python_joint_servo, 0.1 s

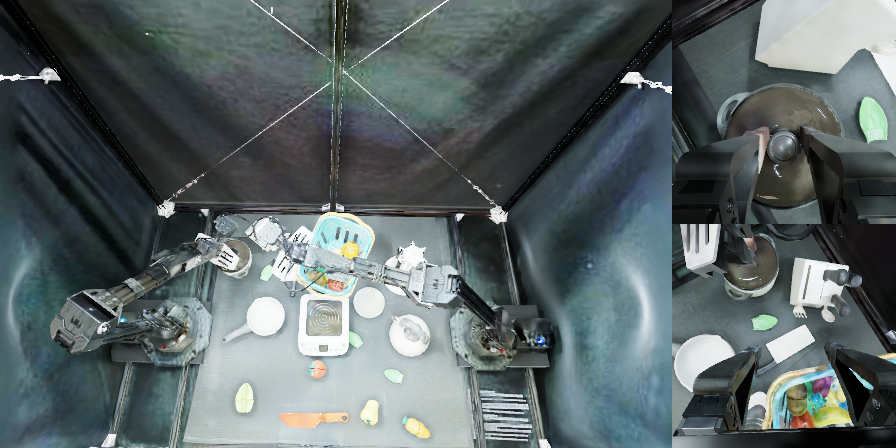R joints -14 39 -42 -17 60 20, 199 147 189, 37 46 -81, 85 -52 10, 65. L joints 59 -22 59 0 22 -1, 241 320 82, 42 -26 -87, -52 -85 0, 25. Camera -211 11 1255, 43 -2 -90, 1 -100 2
right.servo_j([-0.244, 0.673, -0.727, -0.293, 1.047, 0.358])
right.gripper.move(0.065)
left.servo_j([1.023, -0.381, 1.027, -0.002, 0.377, -0.011])
left.gripper.move(0.025)

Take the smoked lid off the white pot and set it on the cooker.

left.servo_j([1.024, -0.385, 1.039, -0.010, 0.378, -0.004])
left.gripper.move(0.010)
